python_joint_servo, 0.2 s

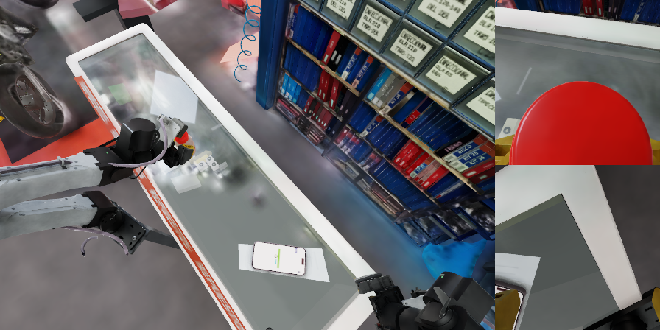R joints -17 76 59 -74 0 24, 198 -369 123, -1 0 -100, -65 -76 0, 94. L joints -6 64 18 7 1 1, 303 276 73, 77 -10 -63, -13 -99 0, 53. Camera 120 -89 724, 33 22 -92, 56 -83 0
right.servo_j([-0.291, 1.331, 1.032, -1.286, 0.002, 0.412])
right.gripper.move(0.094)
left.servo_j([-0.111, 1.115, 0.317, 0.117, 0.017, 0.010])
left.gripper.move(0.053)

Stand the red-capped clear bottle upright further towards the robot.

left.servo_j([-0.123, 1.159, 0.277, 0.233, 0.011, -0.005])
left.gripper.move(0.047)
